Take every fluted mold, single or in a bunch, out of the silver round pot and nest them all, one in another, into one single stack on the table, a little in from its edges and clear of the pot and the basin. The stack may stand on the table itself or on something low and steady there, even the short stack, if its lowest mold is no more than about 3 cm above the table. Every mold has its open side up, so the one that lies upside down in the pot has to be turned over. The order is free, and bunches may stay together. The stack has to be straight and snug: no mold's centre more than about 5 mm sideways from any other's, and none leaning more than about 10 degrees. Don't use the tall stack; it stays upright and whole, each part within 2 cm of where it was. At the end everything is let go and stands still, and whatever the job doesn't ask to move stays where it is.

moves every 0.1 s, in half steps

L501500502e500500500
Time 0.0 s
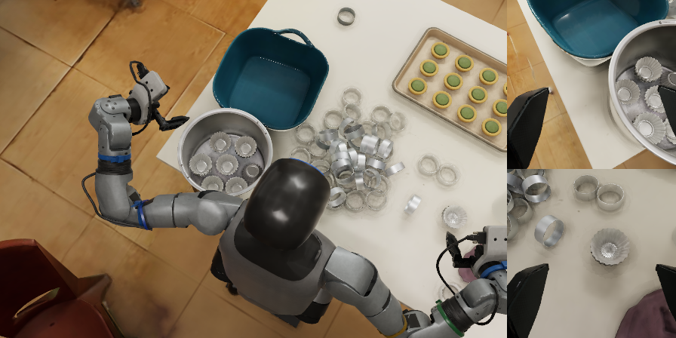C570 R615767309495561579600506501082e579753257 L460747376568560542553500415082e436738317

L504502502501504502500e500502503
L511506505504508502500e500506507
L520508508507514503500e502508513
L527510511508518504500e503510518
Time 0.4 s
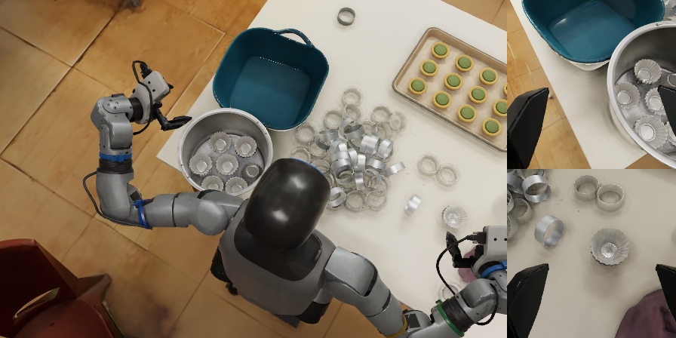C570 R615767309495561579600506501082e579753257 L462748376571558540549502413082e436739318

L534512513510522508500e503510522
L539514514511526509500e506510525
L545518515514530512500e508512529
L551518513516534513500e508512533
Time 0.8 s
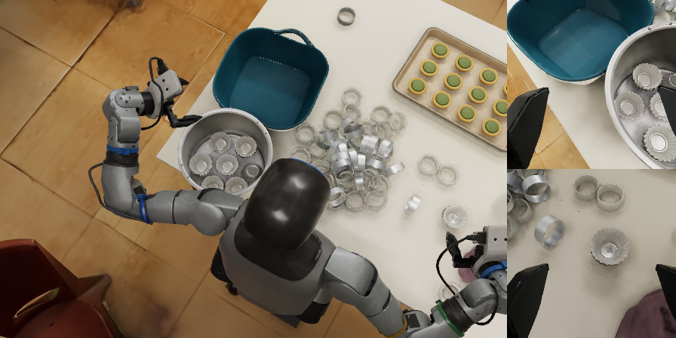C570 R615767309495561579600506501082e579753257 L469749379575557533534510406082e437741322

L557518512520538515500e510510535
L563516510523540518500e512508535
L569514508525544519500e513506540
L571512504528546519500e516504540
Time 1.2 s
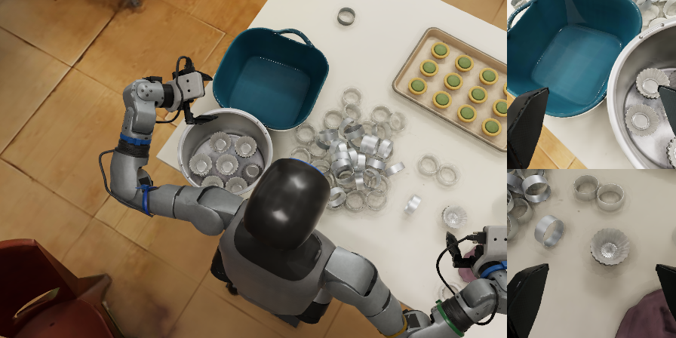C570 R615767309495561579600506501082e579753257 L481751381578558523509525404082e439743329

L572512499532550522500e517500542
L573512496533552523500e519496541
L572510491537554525500e519492541
L569510486537554525500e520488540
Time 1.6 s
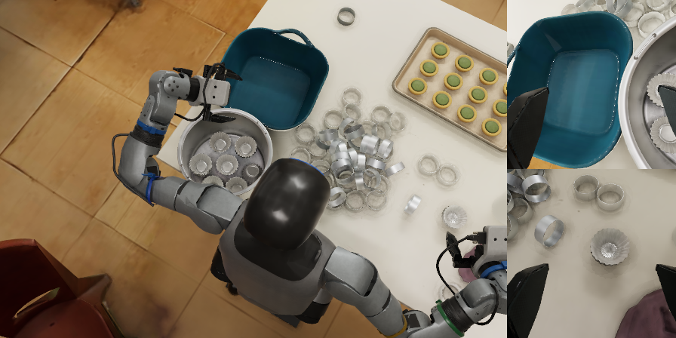C570 R615767309495561579600506501082e579753257 L494751380577563511477544413082e443743336

L562512481540556526500e520484535
L558512479541556527500e520480532
L550514477542556529500e519476531
L542514476543554531500e518474526
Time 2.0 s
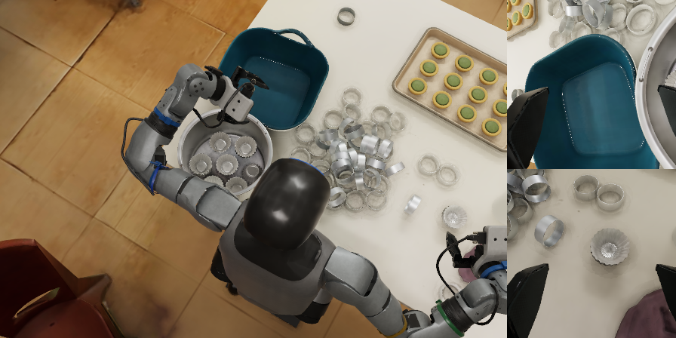C570 R615767309495561579600506501082e579753257 L504751376570571503445557439082e446740342

L531518474543554531500e516472523
L523518474543552531500e514470517
L514518475542552532500e513468515
L505518479539550531500e512466511
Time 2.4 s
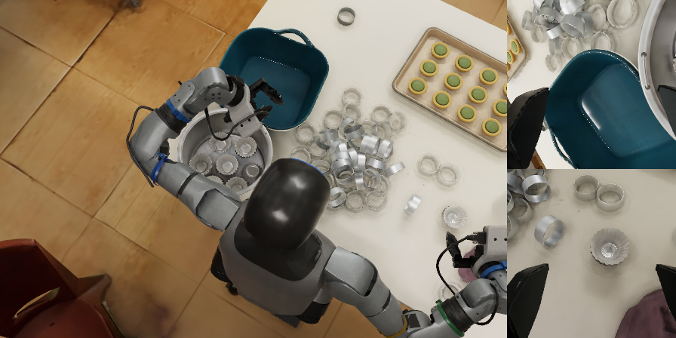C570 R615767309495561579600506501082e579753257 L509752372558581502421557477082e449735345

L495522482536546534500e509468506
L486524483533544533500e506470501
L480524485532542532500e503472498
L472522488528538529500e501474494
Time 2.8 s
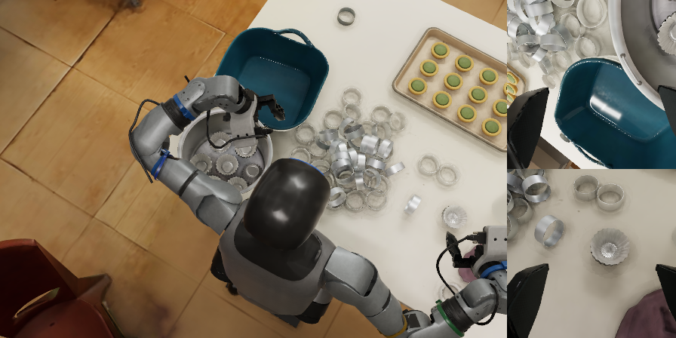C570 R615767309495561579600506501082e579753257 L508755368544589506411544511082e450729346

L469522490525536529500e500476493
L465518492524534527500e499478491
L463518492521532527500e498480490
L460520491516528526500e496482488
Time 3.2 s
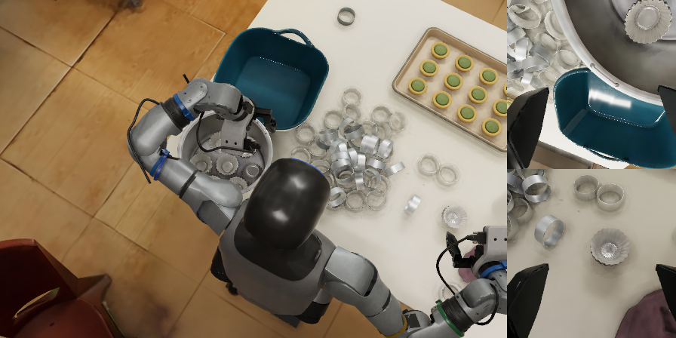C570 R615767309495561579600506501082e579753257 L503757366533594511410527535082e450726344

L461516493514526524500e495486489
L461516493512522521500e495488489
L462516495509520520500e494490487
L465512495509520516500e495492489
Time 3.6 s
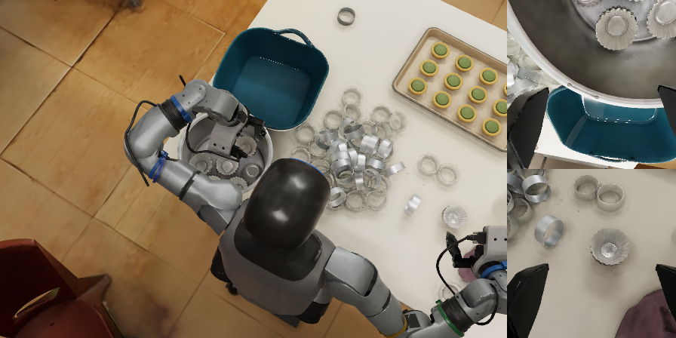C570 R615767309495561579600506501082e579753257 L497759364523596513414514549082e449724342

L471510496508518514500e496494491
L471510496506514513500e495496489
L478508496505512511500e497496492
L482504498506510508500e495496493
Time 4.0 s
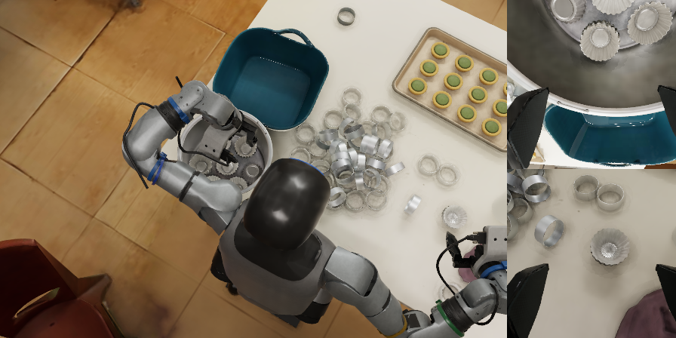C570 R615767309495561579600506501082e579753257 L493761363518597514418507557082e448723341

L487502499503506505500e497498495
L490500502e498498497
L495500503e499498498
L498498504
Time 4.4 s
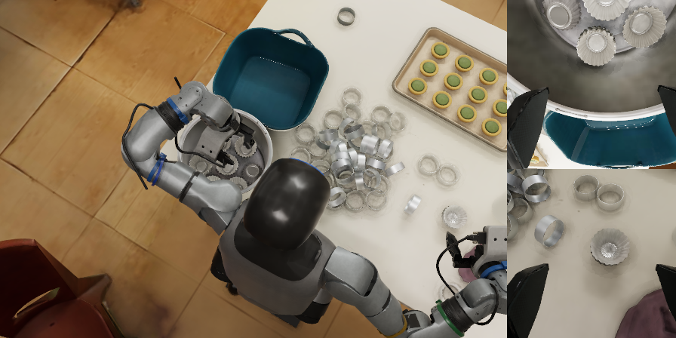C570 R615767309495561579600506501082e579753257 L492761363517598513419506559082e448723341

L499498506
L499498506
L499498506
L498498504
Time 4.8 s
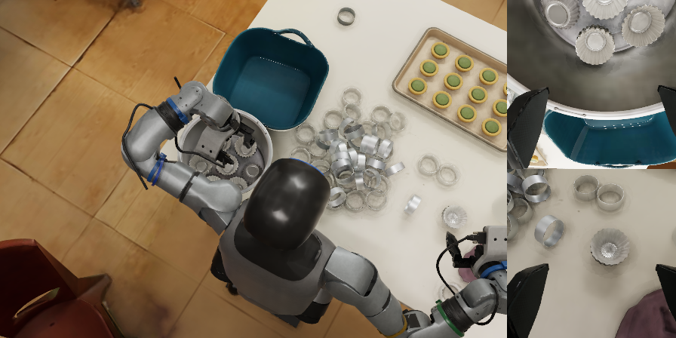C570 R615767309495561579600506501082e579753257 L492761363517598514419505559082e448723341

hold
hold
hold
hold
L505516504500508503482
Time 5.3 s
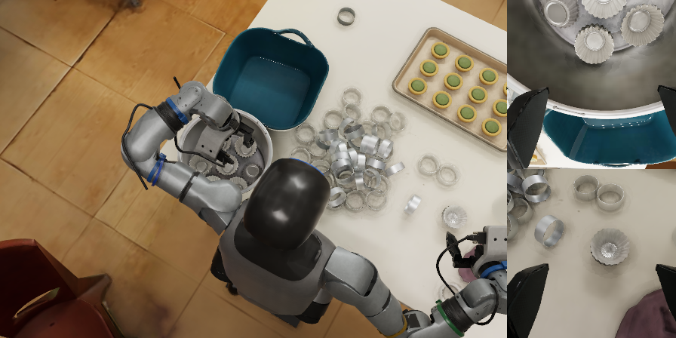C570 R615767309495561579600506501082e579753257 L492761363517597515419505559079e448723341

L511534505497512507482
L517564510496522512489
L520582511494526516500
L516588513498526514500
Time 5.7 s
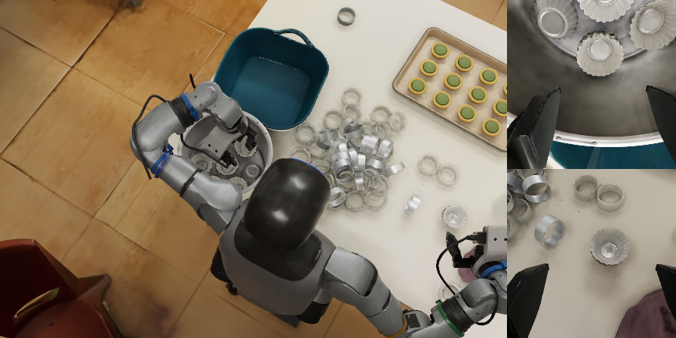C570 R615767309495561579600506501082e579753257 L495772364513599510427503569064e451726347

L513582515499522513500
L509562516503516508500
L511544516503514505500
L504522512504508502500
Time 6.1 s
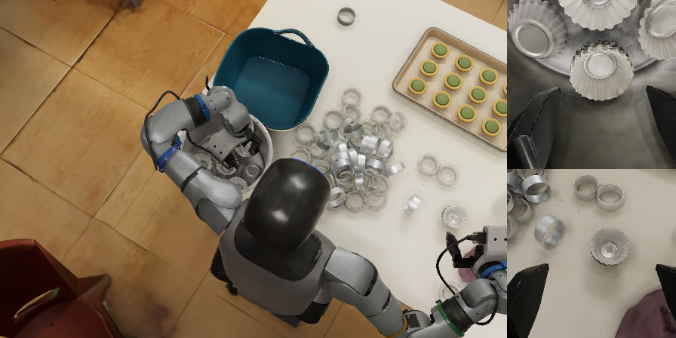C570 R615767309495561579600506501082e579753257 L497782366509599509434499575064e455731351

L503510505
hold
hold
hold
hold
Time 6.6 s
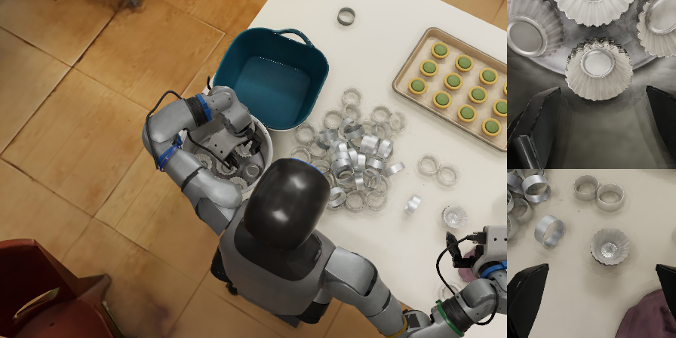C570 R615767309495561579600506501082e579753257 L497783367509599509434499575064e455732352

L500504497
L500508497
L500512497
L500512497
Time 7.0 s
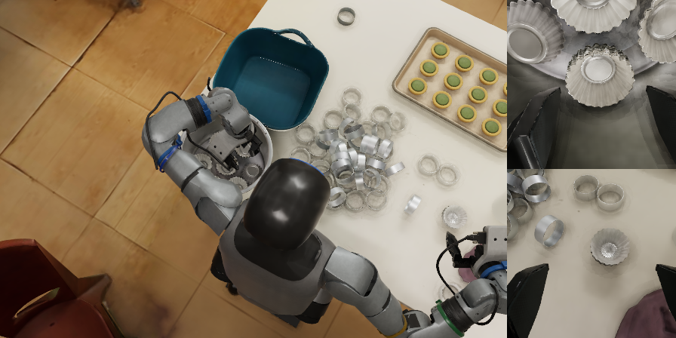C570 R615767309495561579600506501082e579753257 L497784366508599509435499576064e455732352

L503512498
L503512498499500498500
L503512498
L502512499
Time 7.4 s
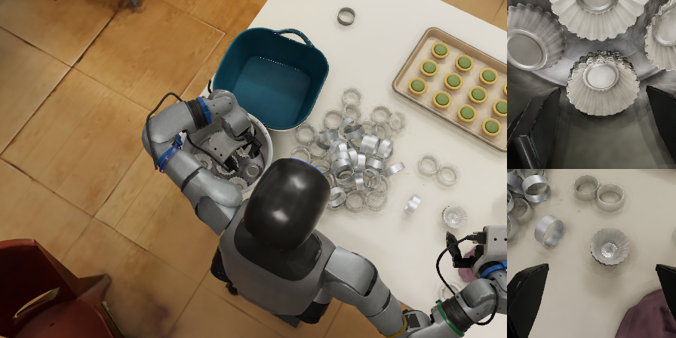C570 R615767309495561579600506501082e579753257 L497787366509599508435500576064e455733352

L503512500
L503512500
L503512500
L500512500
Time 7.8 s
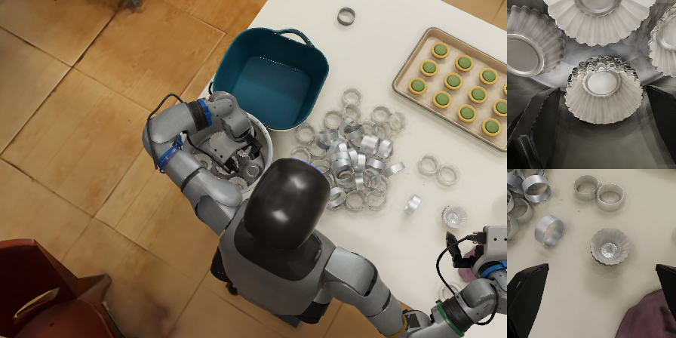C570 R615767309495561579600506501082e579753257 L497789366509599508435500576064e455734352

L501512502
L503512500
L503512500
L503508500
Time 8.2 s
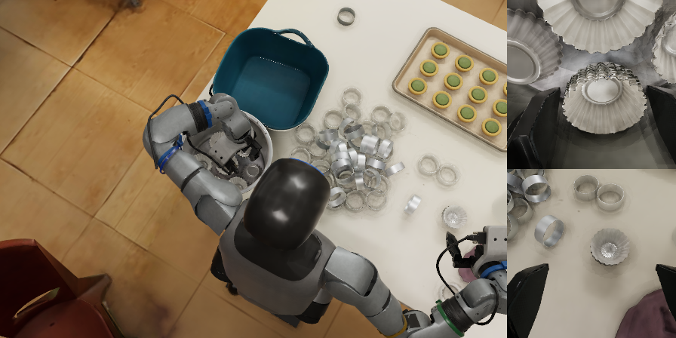C570 R615767309495561579600506501082e579753257 L497791366509599508435500576064e455735352

L503504500
hold
hold
hold
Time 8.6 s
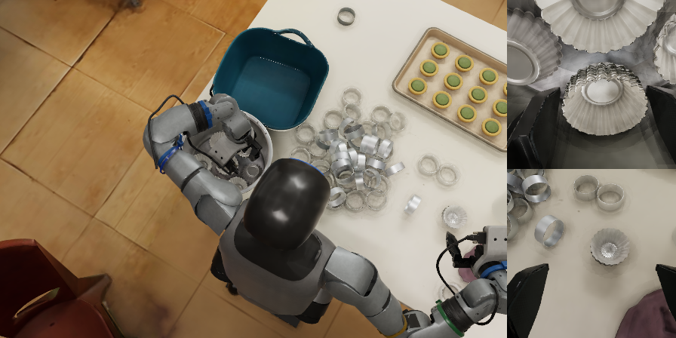C570 R615767309495561579600506501082e579753257 L497791366509599508435500576064e455735352

L502500499500500500460
L499500498500500500460
L499500498498500501460
L500500500500500500460
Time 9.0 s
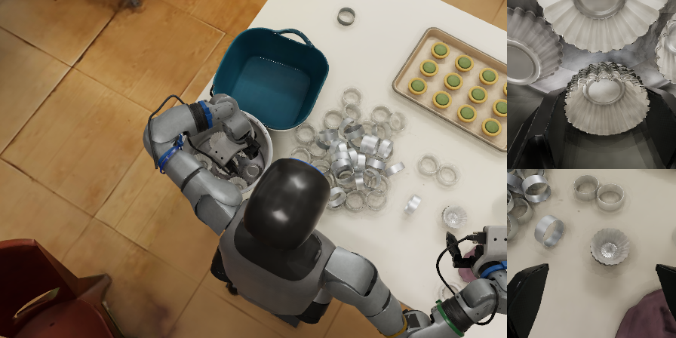C570 R615767309495561579600506501082e579753257 L497791366509599508435500576052e455735352

L498500501500500503460
L500480500
L499460498
L495428486494502499490
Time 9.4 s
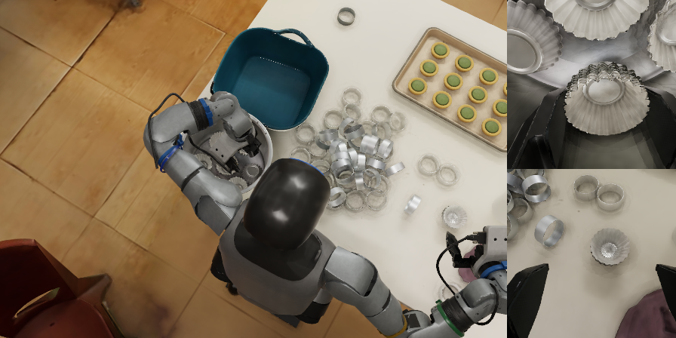C570 R615767309495561579600506501082e579753257 L497787367508599510435498576052e455733352

L488408476490504500490
L498390465485504493490
L510382459484502487490
L538384456482498474490
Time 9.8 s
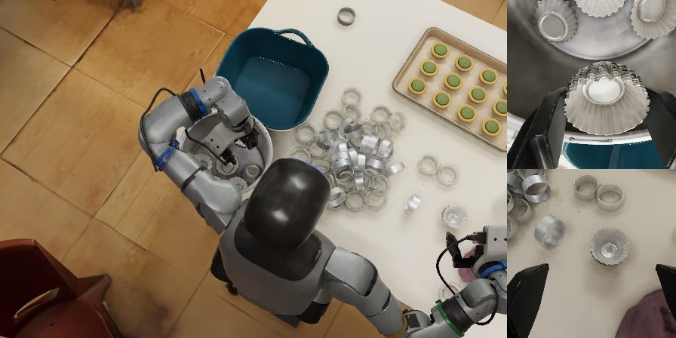C570 R615767309495561579600506501082e579753257 L498767363513599508437502578052e455725350

L561388455480494465490
L596418463479490473490
L622442469478490486490
L636466468480486499490e604456547
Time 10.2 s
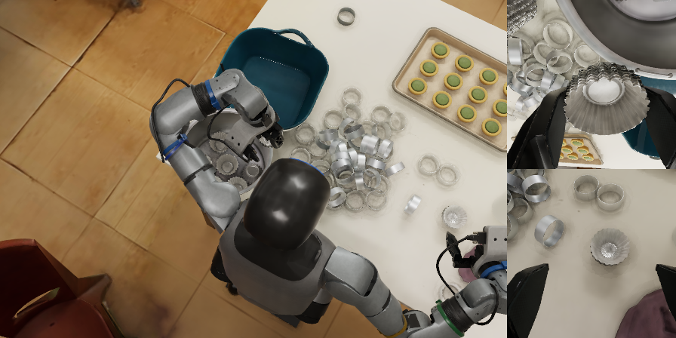C570 R615767309495561579600506501082e579753257 L515754357525597499437517576052e464720354

L636472471486480505490e614444530
L631482465492472513490
L628494457494468516490
L621498440499466516490
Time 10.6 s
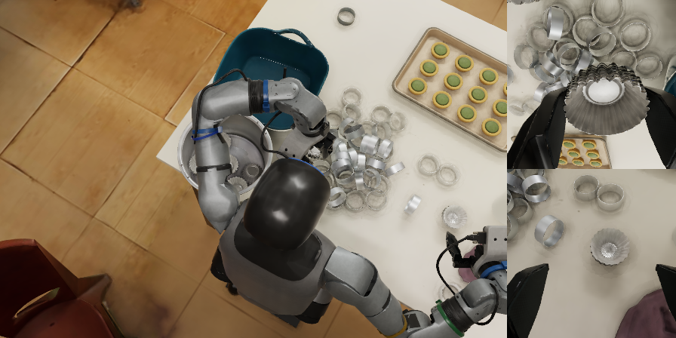C570 R615767309495561579600506501082e579753257 L538752349516599499428513568052e486712357

L616504429502466513490
L599524419504464512490e614460440
L589538414504464509490e606470428
L564562417507464507490
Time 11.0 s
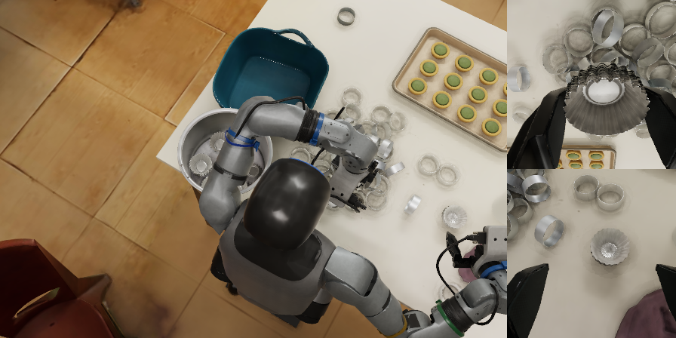C570 R615767309495561579600506501082e579753257 L555758333507600504418503557052e507707347

L550578419506466505490
L531574437508472501490
L519570447507476500490
L511550470505480497490
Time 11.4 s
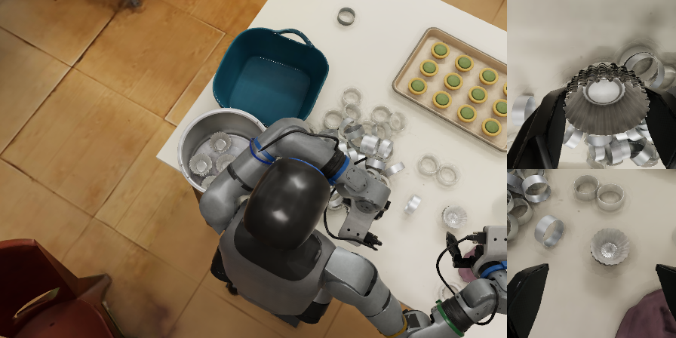C570 R615767309495561579600506501082e579753257 L559772321503600509411498546052e519710338

L505540479505486497490
L507518495502490496490
L503508500
L505500504
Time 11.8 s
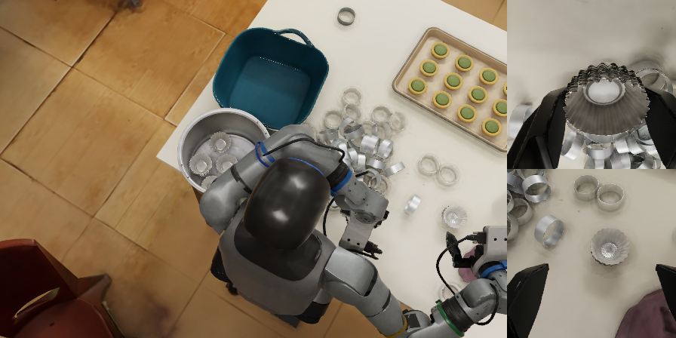C570 R615767309495561579600506501082e579753257 L559776319503599511410498543052e521712336

L502498503
L502498503
L502498503
L504498502
L504498502
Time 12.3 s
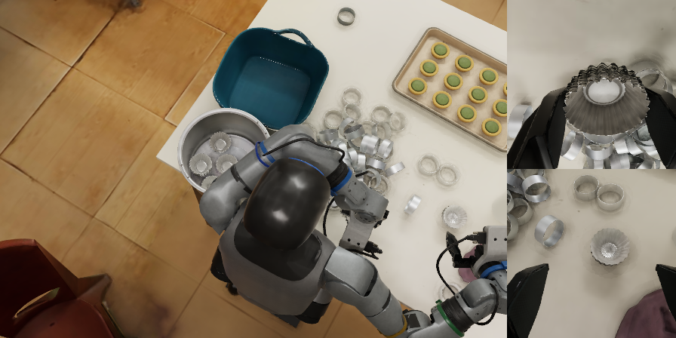C570 R615767309495561579600506501082e579753257 L560776319504599510409499542052e521712336

L504498502
hold
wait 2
L499504498501496502490
L498506494501492502490
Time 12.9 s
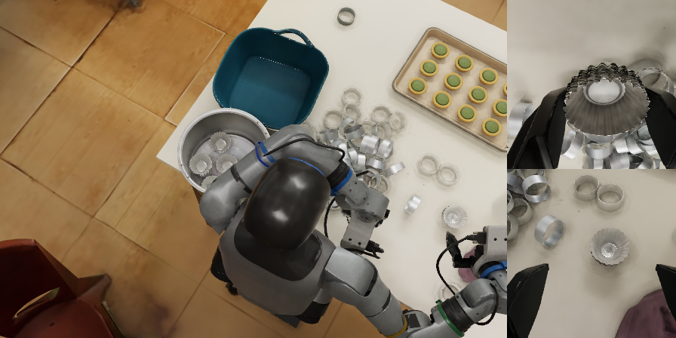C570 R615767309495561579600506501082e579753257 L560776319503599511408499540052e522712336

L497510492501488502490
L499510491500486500490
L500506493500492500490
L500508493500492500490
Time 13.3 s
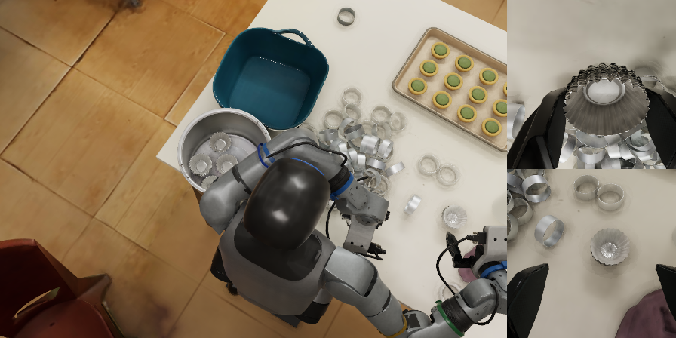C570 R615767309495561579600506501082e579753257 L559777318502599511406498534052e523712335

L499510491500492500490
L499512491500488500490
L499512491500488500490
L499512491500488500490
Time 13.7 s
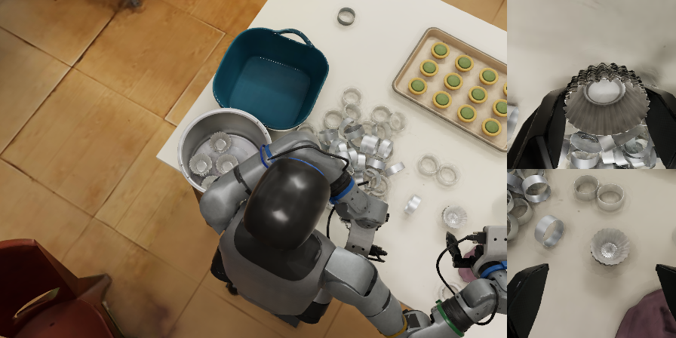C570 R615767309495561579600506501082e579753257 L559779317501599512404498527052e524713333

L500510493500488500490
L500510493500488500490
L499512491500488500490
L500510493500492500490
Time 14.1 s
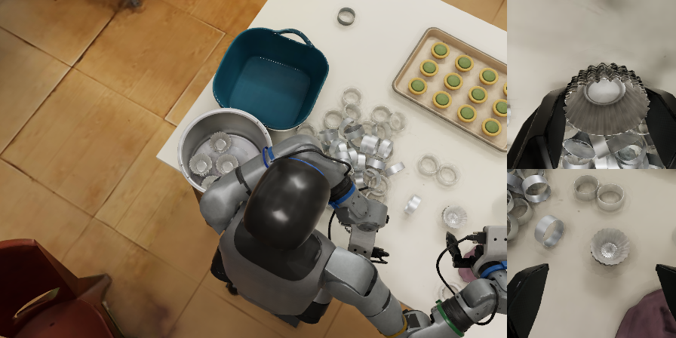C570 R615767309495561579600506501082e579753257 L559781317500599512402497520052e525714332

L498510494500492500490
L499510496500492500490
L498512494500490500490
L501514494500490500490
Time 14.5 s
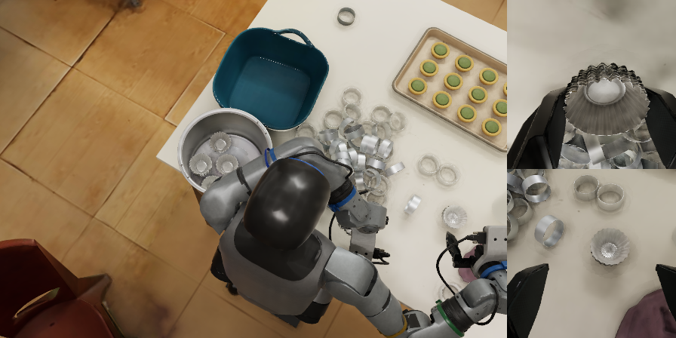C570 R615767309495561579600506501082e579753257 L559783316499599512401497515052e526716331

L501514494500488500490
L500514497502490499490
L499512498503488500490
L499514498503490500490
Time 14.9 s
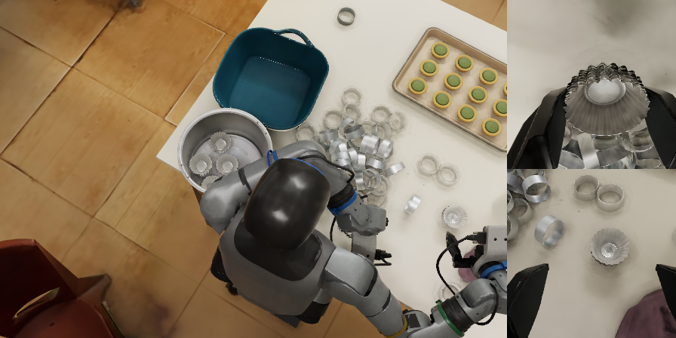C570 R615767309495561579600506501082e579753257 L559785316499599513400497509052e527717330

L499512498503492500490
L500512500502490499490
L500512500502488499490
L500514497500486500490
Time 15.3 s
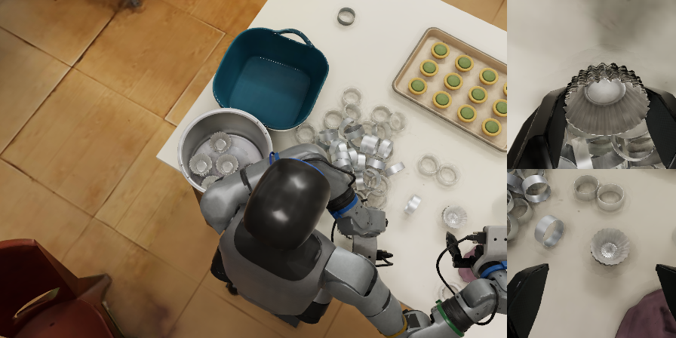C570 R615767309495561579600506501082e579753257 L559786315498599513400498502052e527719329

L500514497500486500490
L500514500502486499490
L500510500502490499490
L498510501503488500490
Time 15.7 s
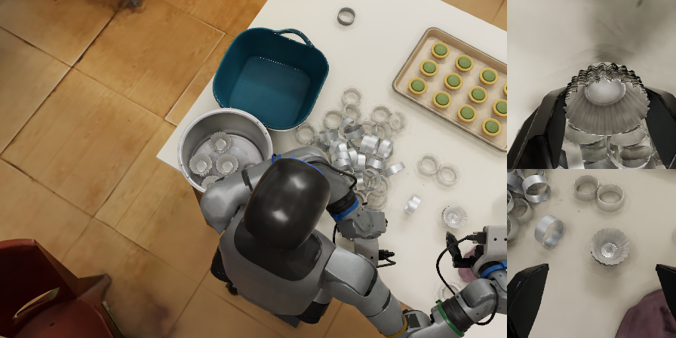C570 R615767309495561579600506501082e579753257 L559788315497599513400498494052e528721329

L500512500500486500490
L500514500500482500490
L500510500500488500490
L500510500503488500490
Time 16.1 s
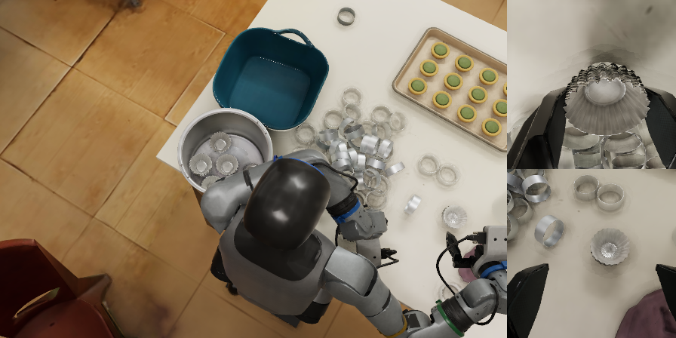C570 R615767309495561579600506501082e579753257 L559790315496599513401498485052e529723328

L498510501503486500490
L497512500501486502490
L498508501500488500490
L500506500
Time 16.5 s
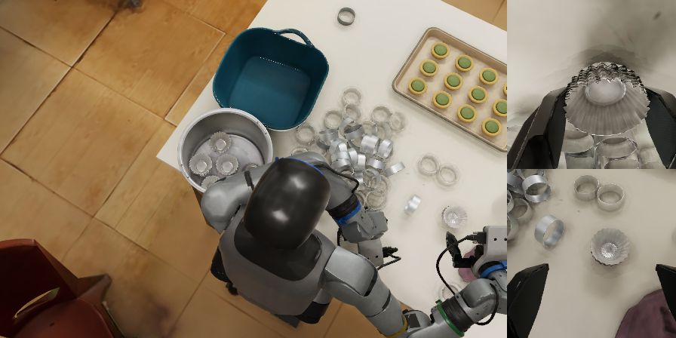C570 R615767309495561579600506501082e579753257 L559791315495599513403498478052e529724327

hold
hold
hold
L498502497
hold
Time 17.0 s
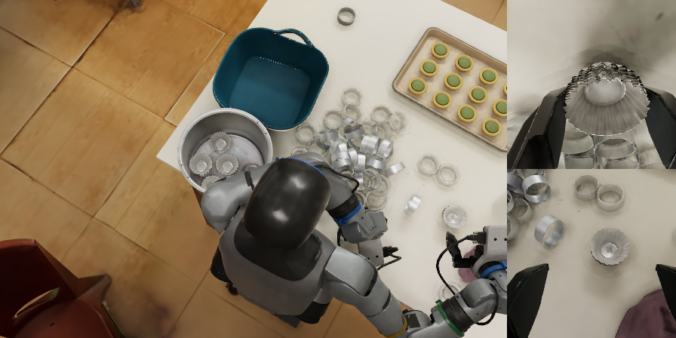C570 R615767309495561579600506501082e579753257 L559792315495599513403498477052e529725327

hold
hold
hold
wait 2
L500500500500500500514
